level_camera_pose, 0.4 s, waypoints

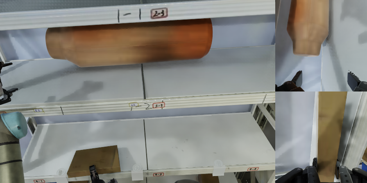R -267 971 628, -36 31 88, 12 95 -29, 35. L -465 420 658, 21 32 93, 4 94 -33, 87. Camera 1032, -3 61 79, 100 5 0
R433743407464531588512595471035 L384605414521532593504594467087

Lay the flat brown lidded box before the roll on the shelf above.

R433735407464531588512595471000 L384605414521532592505594466087
